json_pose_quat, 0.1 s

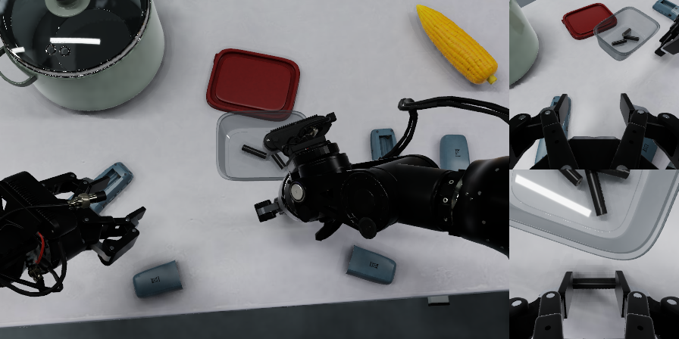R 368 -42 23, 17 7 -98, 36 -93 0, 42. L 343 206 121, 55 -45 -70, -63 -77 0, 67. Camera 147 11 877, 30 1 -95, 2 -100 -1
{"right": {"position": [0.368, -0.042, 0.023], "rotation": [0.018, -0.979, -0.183, -0.092], "gripper": 0.042}, "left": {"position": [0.343, 0.206, 0.121], "rotation": [0.129, 0.868, -0.312, 0.365], "gripper": 0.067}}

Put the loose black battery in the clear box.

{"right": {"position": [0.371, -0.043, 0.060], "rotation": [0.017, -0.979, -0.180, -0.096], "gripper": 0.034}, "left": {"rotation": [0.129, 0.868, -0.311, 0.364], "gripper": 0.068}}
